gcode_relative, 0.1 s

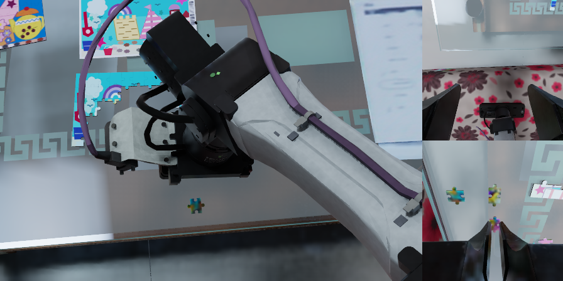R 355 -31 17, -1 25 -97, 100 3 -1, 10. L 277 340 294, 50 -1 -87, -1 -100 1, 87. Camera 155 -28 704, 32 1 -95, -7 -100 -3

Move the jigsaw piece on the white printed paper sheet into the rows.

T1 G91 G1 X0.4 Y0.0 Z0.0 A0.0 B0.0 C0.0 S3.9
